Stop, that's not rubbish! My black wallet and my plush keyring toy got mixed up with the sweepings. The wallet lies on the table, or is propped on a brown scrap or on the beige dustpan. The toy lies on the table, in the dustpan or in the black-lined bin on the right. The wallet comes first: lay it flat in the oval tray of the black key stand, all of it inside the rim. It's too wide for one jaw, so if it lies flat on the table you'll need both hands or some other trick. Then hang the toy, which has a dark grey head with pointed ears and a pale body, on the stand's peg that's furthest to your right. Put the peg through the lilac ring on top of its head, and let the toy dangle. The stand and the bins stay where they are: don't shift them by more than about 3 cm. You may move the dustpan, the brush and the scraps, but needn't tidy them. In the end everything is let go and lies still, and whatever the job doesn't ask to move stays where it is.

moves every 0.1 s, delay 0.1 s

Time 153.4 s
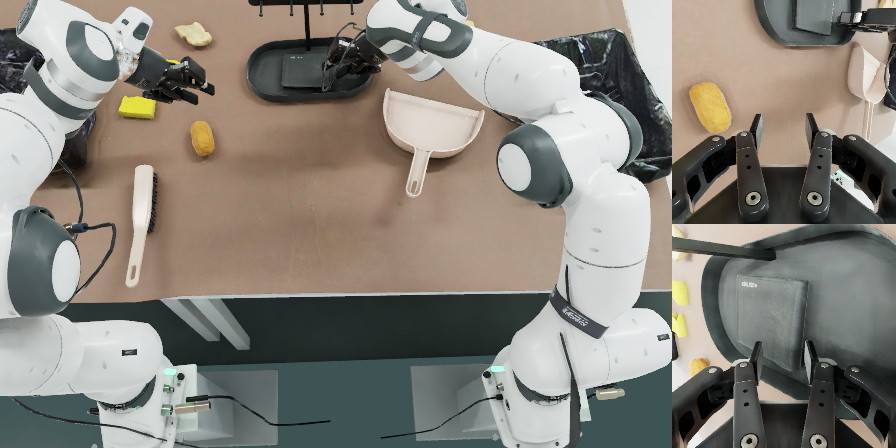C568 R497781456432572508573568505042e586685352 L436750418561579511579439503047e401655298

R529462468506500496500
R538465464504500495500
R543470463503501495500
R544477465502501495500
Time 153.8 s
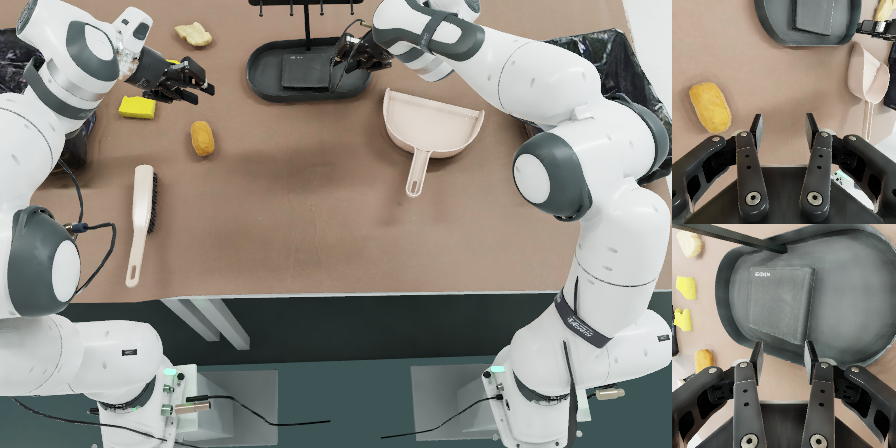C568 R505770450435575512576564507042e588675343 L436750418561579511579439503047e401655298

R545482467500502495500
R545485470500502494500
R544487471499502494500
R545488472498502493540
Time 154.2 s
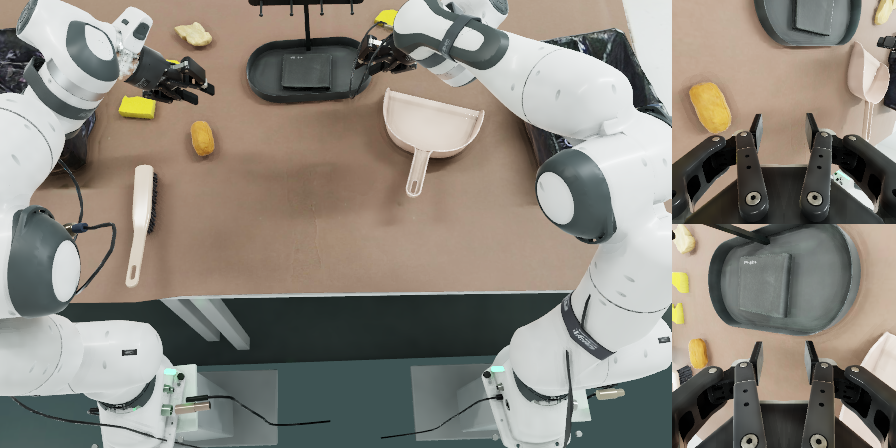C568 R518764445440579516580560506042e592666333 L436750418561579511579439503047e401655298

R546488473497503493540
R546489474497503493540
R547489474497503492531
R547490475497503492519
